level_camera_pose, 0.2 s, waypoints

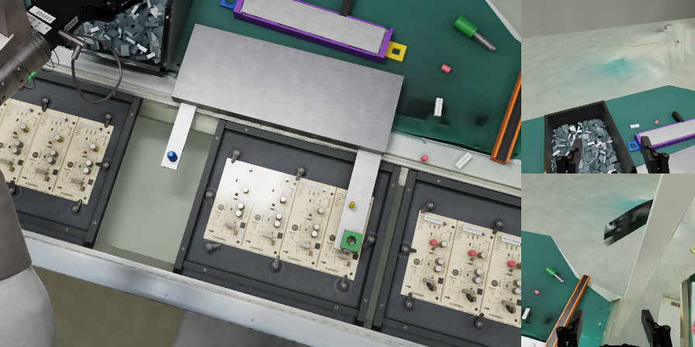R 466 624 210, 2 58 82, 100 1 -3, 70. L -184 632 393, 53 28 80, 84 -1 -55, 70. Camera 854, -2 98 22, 100 2 0
R616656303502558582600501497070 L454658348553528580584499445070

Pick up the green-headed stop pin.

R615658304499558581600501500070 L455660346555531578581502442070
